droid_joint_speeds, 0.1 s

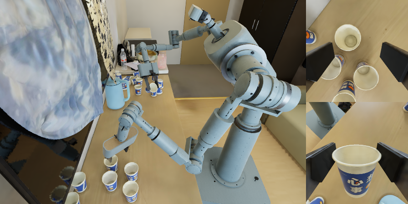R joints 15 53 30 -87 99 92 -91, 417 -188 215, -31 48 -82, 71 69 13, 68. L joints -151 -93 97 -117 -11 112 26, 514 354 138, 29 -23 -93, -63 -77 0, 83. Camera 265 859 813, 12 -82 -57, -99 -14 0

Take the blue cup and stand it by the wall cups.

[-0.05, 0.13, 0.09, -0.06, 0.12, 0.03, 0.16, 0.25, 0.00, 0.00, 0.00, 0.00, 0.00, 0.00, 0.00, 0.05]
